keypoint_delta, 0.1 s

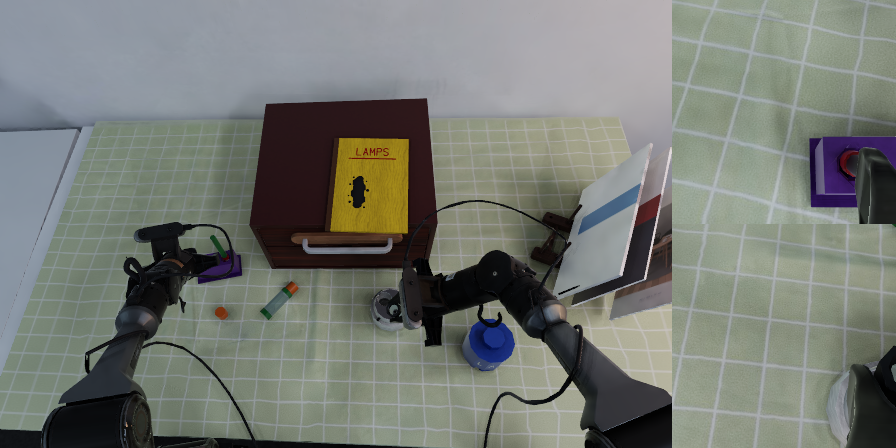R 43 783 251, -64 77 4, -6 -10 99, 24. L -365 828 391, -12 77 63, 99 2 16, 11. Camera 945, -7 88 48, 100 8 0

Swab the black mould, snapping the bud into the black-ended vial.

R500500500499498524501502476 L501505494490500498511501501
